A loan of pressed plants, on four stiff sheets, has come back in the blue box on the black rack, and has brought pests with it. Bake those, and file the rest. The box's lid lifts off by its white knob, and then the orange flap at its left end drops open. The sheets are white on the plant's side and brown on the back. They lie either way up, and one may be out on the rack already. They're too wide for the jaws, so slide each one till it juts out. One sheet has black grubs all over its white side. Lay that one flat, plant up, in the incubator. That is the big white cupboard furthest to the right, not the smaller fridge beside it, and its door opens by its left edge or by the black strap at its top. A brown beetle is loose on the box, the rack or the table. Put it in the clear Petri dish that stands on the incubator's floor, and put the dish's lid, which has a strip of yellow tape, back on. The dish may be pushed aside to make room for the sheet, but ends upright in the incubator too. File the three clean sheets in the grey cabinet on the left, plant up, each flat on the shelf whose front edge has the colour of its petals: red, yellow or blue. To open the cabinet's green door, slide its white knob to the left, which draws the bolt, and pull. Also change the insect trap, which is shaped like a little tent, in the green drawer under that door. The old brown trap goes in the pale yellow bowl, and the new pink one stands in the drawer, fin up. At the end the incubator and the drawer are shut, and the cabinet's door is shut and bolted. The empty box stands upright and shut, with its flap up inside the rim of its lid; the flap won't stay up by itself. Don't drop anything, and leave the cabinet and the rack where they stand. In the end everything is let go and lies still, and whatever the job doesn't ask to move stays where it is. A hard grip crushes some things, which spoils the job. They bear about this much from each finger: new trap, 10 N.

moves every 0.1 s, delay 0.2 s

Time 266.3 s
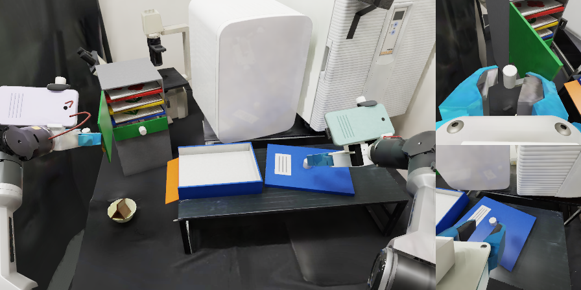C538 R568630403476559577595500530051 L417615411505548588600499495036

L500500500500500500492
L500500500500500500492
L500499500500500500492
L500500500500500500492
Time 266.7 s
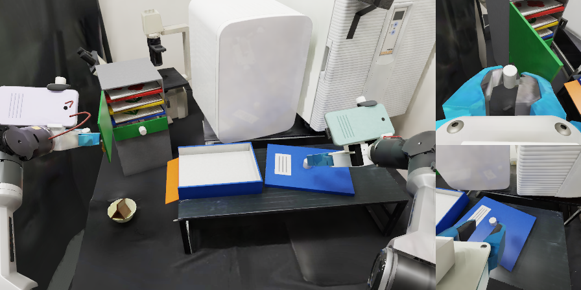C538 R568630403476559577595500530051 L417615411505548588600499495023

L500500500500500500492
L500499500500500500493
L500499500500500500494
L500499500500500500495
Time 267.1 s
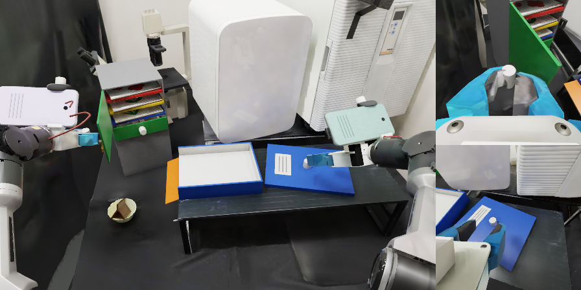C538 R568630403476559577595500530051 L417615411505548588600499495015

L500500500500500500495
L500500500500500500506
hold
hold
